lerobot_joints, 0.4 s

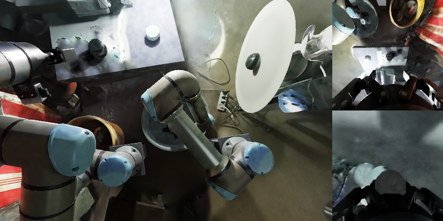R joints 123 -7 131 -214 -86 22, 150 21 103, -6 5 -100, -24 97 6, 88. L joints 73 -127 112 -104 -82 -14, 368 360 902, 49 3 -87, -5 100 0, 87. Camera 132 69 1369, 12 -1 -99, -8 -100 0
{"right_j1.pos": 122.9, "right_j2.pos": -6.6, "right_j3.pos": 130.9, "right_j4.pos": -213.9, "right_j5.pos": -86.3, "right_j6.pos": 22.3, "right_grip.pos": 100, "left_j1.pos": 73.2, "left_j2.pos": -126.7, "left_j3.pos": 111.5, "left_j4.pos": -103.5, "left_j5.pos": -82.4, "left_j6.pos": -13.9, "left_grip.pos": 100}

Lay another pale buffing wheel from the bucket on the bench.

{"right_j1.pos": 123.0, "right_j2.pos": -6.3, "right_j3.pos": 130.9, "right_j4.pos": -214.2, "right_j5.pos": -86.3, "right_j6.pos": 22.4, "right_grip.pos": 100, "left_j1.pos": 73.2, "left_j2.pos": -126.7, "left_j3.pos": 111.5, "left_j4.pos": -103.5, "left_j5.pos": -82.4, "left_j6.pos": -13.9, "left_grip.pos": 100}
